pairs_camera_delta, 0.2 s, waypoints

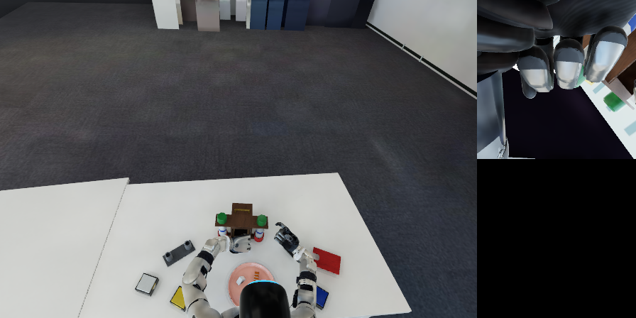R 168 285 1010, -54 -48 -69, 45 53 -72, 48, tips -16 -66 127, -16 -128 125, -1 -82 78, 13 -84 73, 29 -89 66. L 12 379 1129, -1 42 91, 100 5 -1, 34, tips 19 67 134, 18 114 133, 20 80 82, 32 83 75, 44 86 63. Camera 1125, 3 -68 -73

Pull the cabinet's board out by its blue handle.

R: position x=+0 y=+0 z=+0 rotation rx=+0.0 ry=-0.1 rz=+0.0 grip=+4 thumb thumb_x=+0 thumb_y=+0 thumb_z=+0 index index_x=+0 index_y=+0 index_z=+0 middle middle_x=+0 middle_y=+0 middle_z=+0 | L: position x=-4 y=+4 z=+13 rotation rx=+0.0 ry=-0.7 rz=+0.6 grip=-2 thumb thumb_x=+0 thumb_y=+0 thumb_z=+0 index index_x=+0 index_y=+0 index_z=+0
